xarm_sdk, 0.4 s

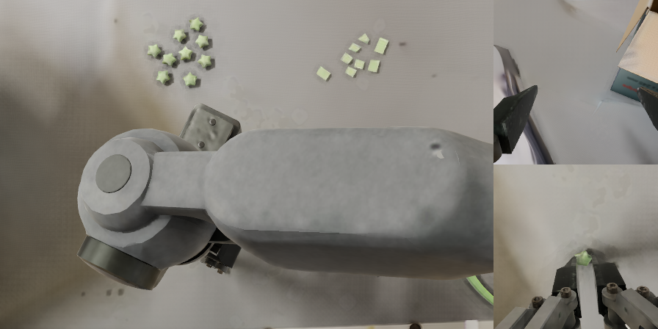R 243 -87 12, 0 0 -100, -40 -92 0, 15. L 289 580 254, 71 -39 -59, -47 -88 1, 88. Camera 146 -197 857, 21 8 -97, 3 -100 -8
right.set_servo_cartesian([242.9, -86.6, 12.2, 179.9, 0.0, -23.6])
right.set_gripper_position(145)
left.set_servo_cartesian([288.9, 580.5, 254.4, 178.8, -53.7, -27.2])
left.set_gripper_position(850)

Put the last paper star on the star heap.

right.set_servo_cartesian([242.2, -87.5, 33.9, 179.9, 0.0, -23.7])
right.set_gripper_position(123)
